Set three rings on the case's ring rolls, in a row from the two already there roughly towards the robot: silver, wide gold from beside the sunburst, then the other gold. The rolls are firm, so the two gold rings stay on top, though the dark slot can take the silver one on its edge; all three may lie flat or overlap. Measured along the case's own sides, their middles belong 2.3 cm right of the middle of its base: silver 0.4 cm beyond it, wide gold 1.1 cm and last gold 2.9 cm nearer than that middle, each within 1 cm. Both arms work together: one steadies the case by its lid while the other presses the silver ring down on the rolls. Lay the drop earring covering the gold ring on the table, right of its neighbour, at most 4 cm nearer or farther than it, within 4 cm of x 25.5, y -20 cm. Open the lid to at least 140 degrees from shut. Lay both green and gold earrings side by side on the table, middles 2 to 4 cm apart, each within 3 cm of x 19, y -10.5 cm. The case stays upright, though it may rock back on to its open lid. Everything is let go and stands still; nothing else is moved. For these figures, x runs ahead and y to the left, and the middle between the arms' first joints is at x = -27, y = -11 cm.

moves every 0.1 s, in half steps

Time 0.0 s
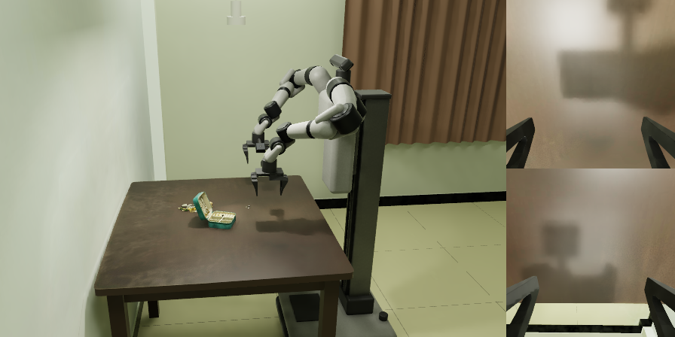C521 R503681746499600500401499489090e549595807 L513682657500600499600500510089e571594609

R494510477500494500500 L480494500500500500460
R491520457500488500500 L460490500500500500460
R491530431500460498500 L425482502504506500461
R496536421500436496500 L407478506508512499482
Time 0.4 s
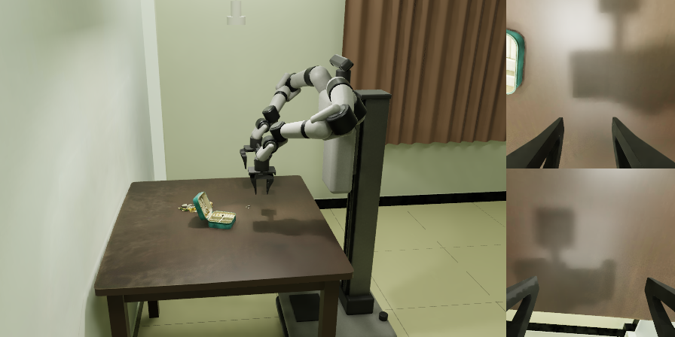C521 R500685738499600500404499472090e543599804 L503680657500600501600500507038e567596610

R492530425498424498460e460498464 L393478507510514497500e448508519
R489524434500424500460e463496466 L390482508512516497500e443514522
R488522444502424500460 L386486510514520498500
R490520443500424500481 L386490510514520498500
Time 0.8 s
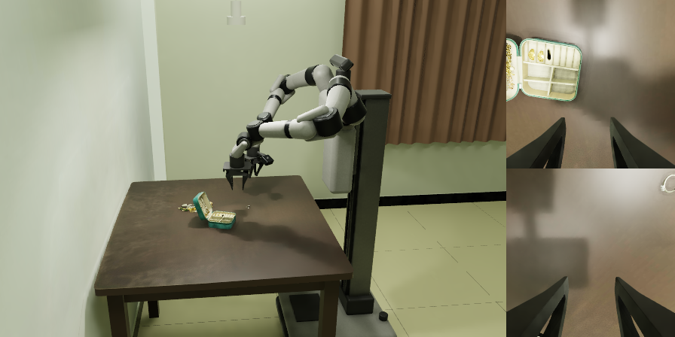C521 R497690725499600500432499427036e536600797 L480675657501600509600500495036e556599615

R498524443500424498500 L390504510513520495500
R494524445502426498500 L394514515515520492500
R490522443502426500500 L398516515513518491500
R486520438500424500500 L400514515511516493500
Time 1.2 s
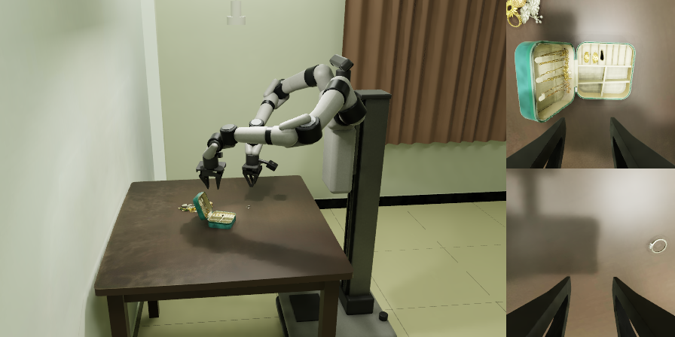C521 R496696716500600502479502402035e529605789 L457675657505598517598498482036e542607624

R482520428498424500500 L417514519507512495500
R482524420496426500500 L431514521504506496500
R488528420496444500500 L454510519502504496500e450494573
R490530426496462500500 L466506515e461484564
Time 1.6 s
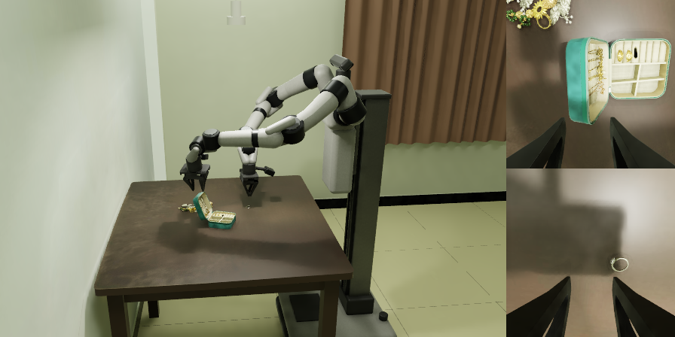C521 R493702704499600503523503403035e521611776 L445678658508598519598496478036e531611638

R497528453496482500500 L481496510
R501524476496494500500 L491494511
R501518492 L500500504
R498516496
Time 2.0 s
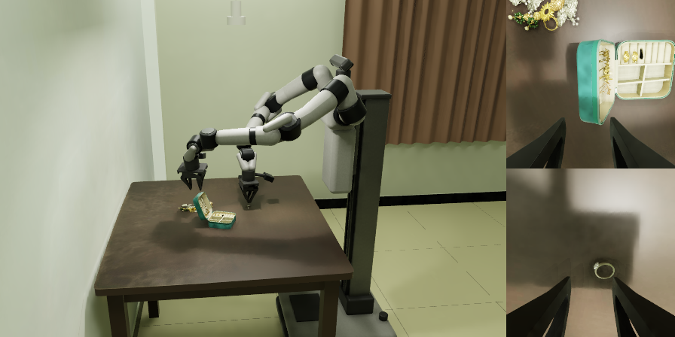C521 R492707700499600502528503404035e520616771 L442677659508598519598497478036e528609642

R503506492 Le497486508
R503500492 Le497486510
R501498494
R500498496 L498496504
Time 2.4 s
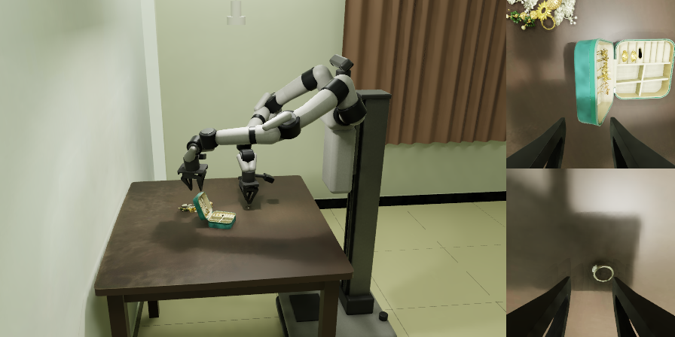C521 R492708700499600502528502404035e520616771 L443678659508598519597496478036e528608643

R500498496
hold
hold
R498498498
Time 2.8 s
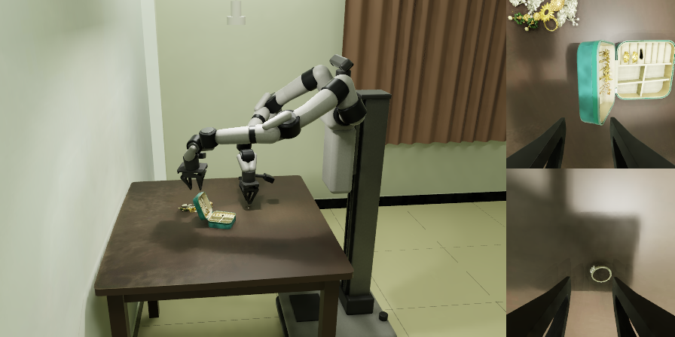C521 R493708700499600501528502404035e520616771 L442677660508598519597497478036e528608643

hold
hold
hold
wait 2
R500500498500492500500 L502516504502500502500
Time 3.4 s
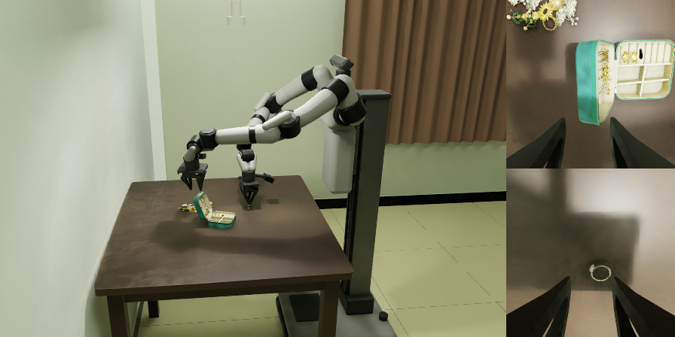C521 R493708699499600501529501404035e520616771 L442677660507598519597497478036e528608643

R498500496500486500500 L503532508502500504500
R497500494500476500500 L505546509502502504500
R497498490500468500500 L510556505502500502500
R497498490500466500500 L510550503
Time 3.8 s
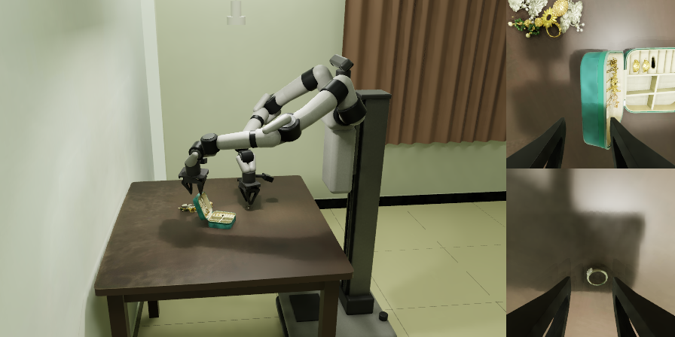C521 R493709699500600501546501411035e519617768 L442684662504598521597501478036e528611643

R495496487500468502500 L508540503
R495496491500478502500 L504522500500500500488
R497496494500486500500 L504512504500502500488
R494496497500494500500 L502506500500502500486e497496506
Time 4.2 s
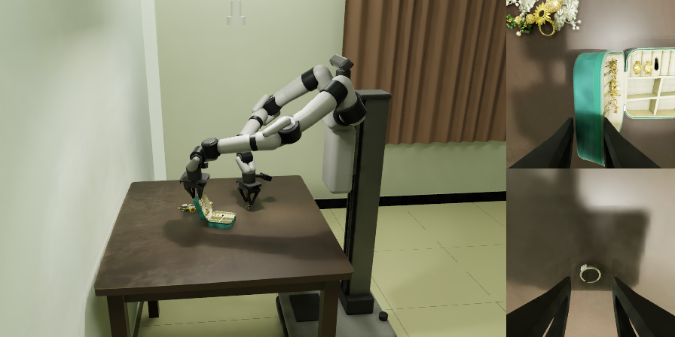C521 R493709697501600501558500419035e518617764 L443688662504598521597501478022e528612643

R494496497 L500504500500500500494e497494506
R496496498
R496496500
R496496500
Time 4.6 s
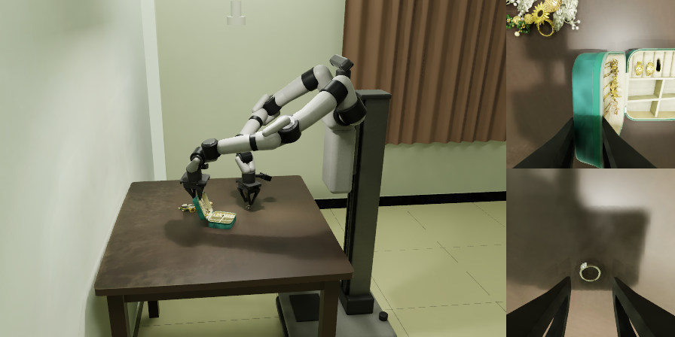C521 R493708697500600501558500419035e518617764 L443689662504598521597501478020e528612644

R496496500
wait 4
R504504502
R506506505
R508506505
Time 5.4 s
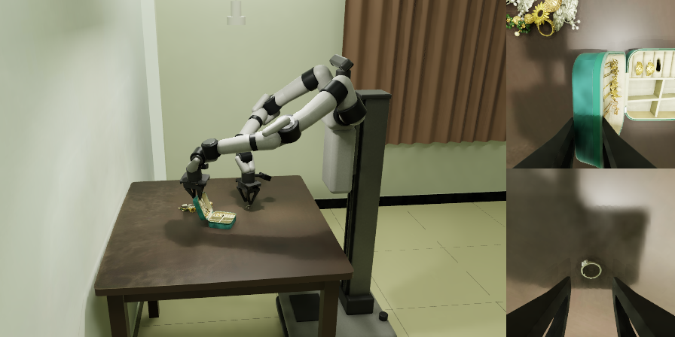C521 R492708697500600501559500419035e518617764 L443689662504598521597501478020e528612644

R508510503
R505516507
R505520507
R508518505
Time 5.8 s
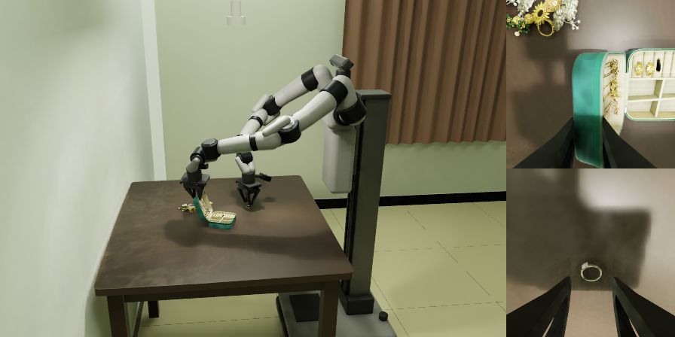C521 R492709697500600501559501419035e518617764 L443689662504598521597501478020e528612644

R508518505
R506518503
R506522503
R508518501
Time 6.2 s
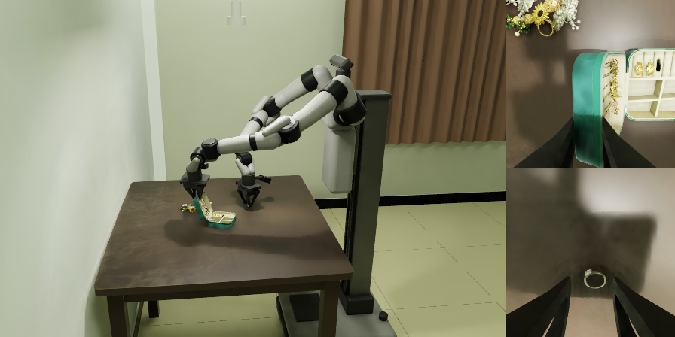C521 R492711698500600501559501419035e518619764 L443689662504598521597501478020e528612644

R508516499
R506516499
R508520499
R508516499
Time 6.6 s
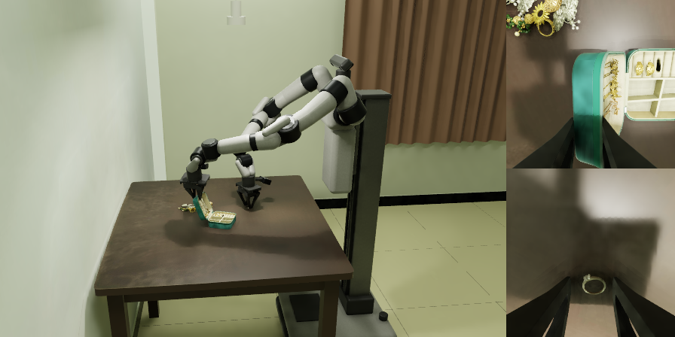C521 R492713698500600501559501419035e518620763 L443689662504598521597501478020e528612644

R508516499
R500500500
hold
hold
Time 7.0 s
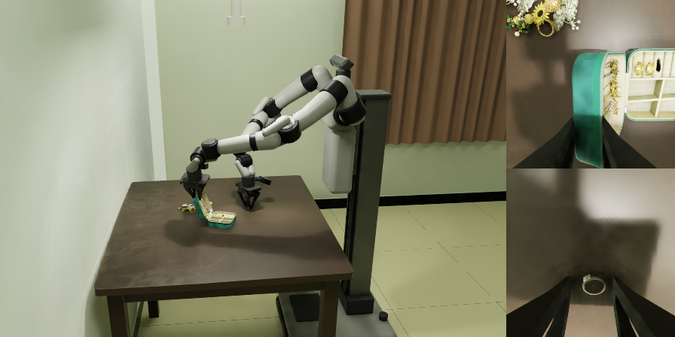C521 R492713698500600501559501419035e518620763 L443689662504598521597501478020e528612644

hold
R500504500500500502487
R500506500500500500487
R502506500500500500484
R502506500500500500492
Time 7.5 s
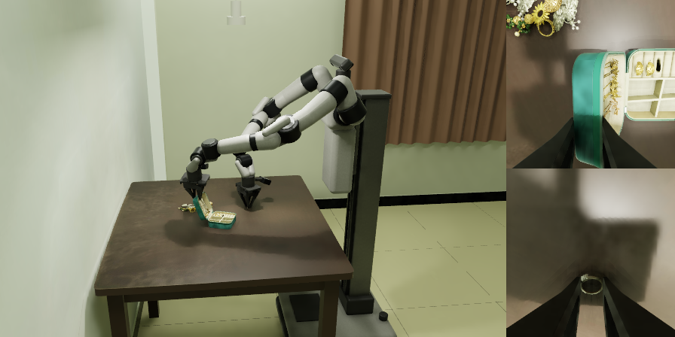C521 R492713698500600501559501419018e518620763 L443689662504598521597501478020e528612644

R502508502500500500495
R502506502500500500495
R502496502500500500495
R502486502500500500505
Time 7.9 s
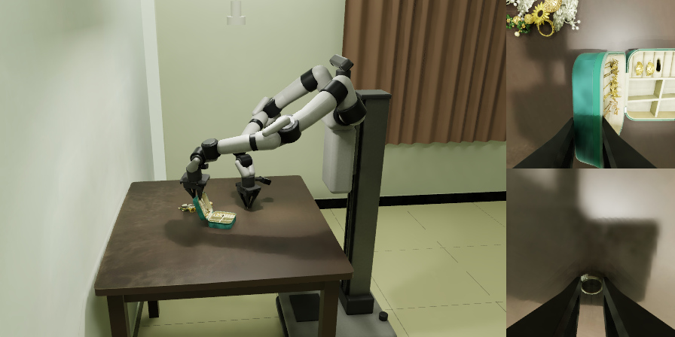C521 R492713697500600500559500419018e518619763 L443689662504598521597501478020e528612644

R502468500
R500456502
R497472508
R499492510
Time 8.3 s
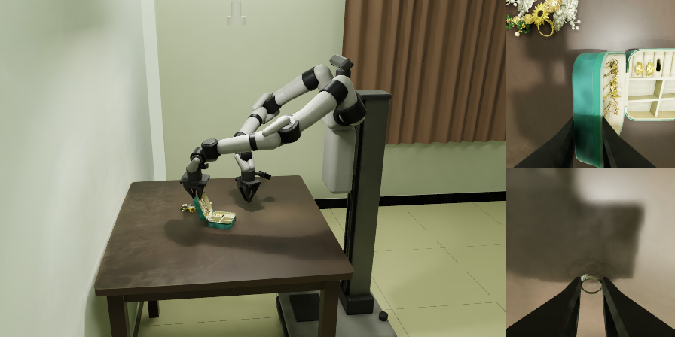C521 R492706696500600499559500419018e517615764 L443689662504598521597501478020e528612644

R503504508
R505504507
R505504507
R505504507
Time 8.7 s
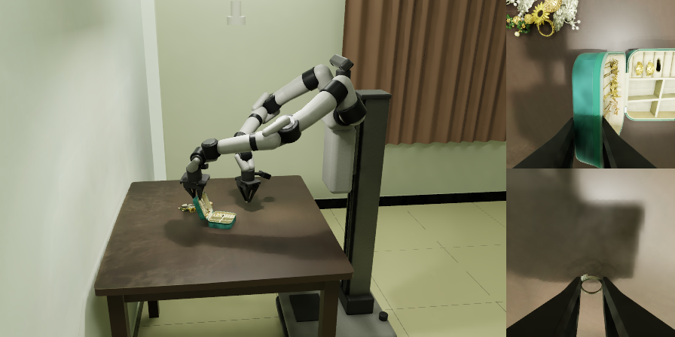C521 R492706697500600500559500419018e518615764 L443689662504598521597501478020e528612644

R505504507
R504504504
R502502502
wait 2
R491486487500506502500
